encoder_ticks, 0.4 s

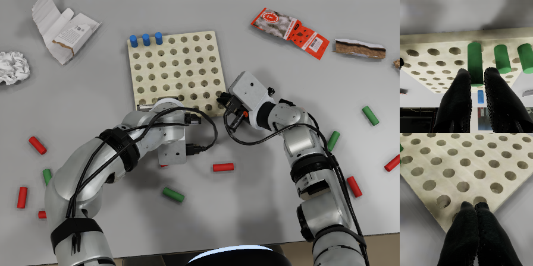R joints -33 -16 13 50 4 8 40, 407 -61 23, 59 64 -49, 74 -67 1, 0. L joints -72 26 -87 28 55 -23 -42, 384 43 54, 48 -4 -87, 6 100 -1, 12. Camera 7 31 963, 34 -4 -94, -11 -99 0
1674,1870,2195,2621,2091,2135,2502,0,1230,2340,1058,2372,2676,1788,1568,12

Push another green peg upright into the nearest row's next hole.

1680,1870,2198,2626,2089,2146,2501,0,1227,2348,1064,2382,2680,1790,1576,0
